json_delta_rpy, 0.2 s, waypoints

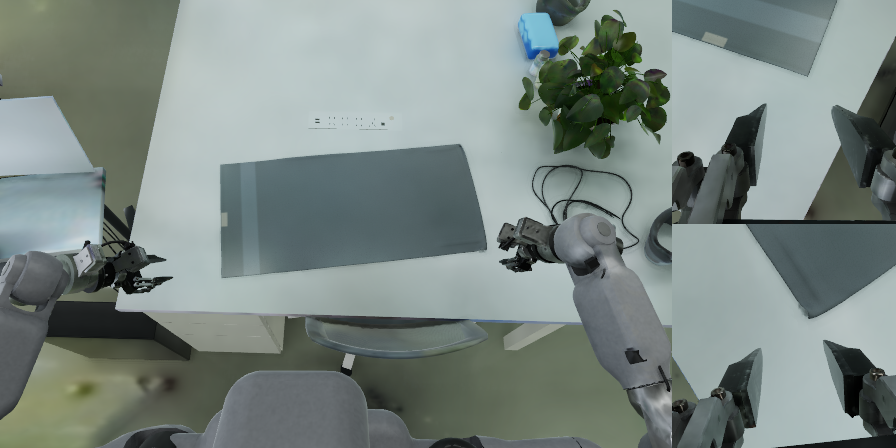R 464 -429 162, 27 15 -95, 92 -32 21, 44. L 397 359 176, 35 -49 -80, -88 -47 -10, 45. Camera 38 -41 1268, 40 1 -91, 3 -100 0

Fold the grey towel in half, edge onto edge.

{"right": {"position": {"x": 59.7, "y": 11.6, "z": -60.0}, "rotation": {"roll": -14.3, "pitch": 11.8, "yaw": 17.0}}, "left": {"position": {"x": 32.4, "y": -89.1, "z": -70.0}, "rotation": {"roll": 6.6, "pitch": 6.2, "yaw": -13.9}, "grip": 0.50}}
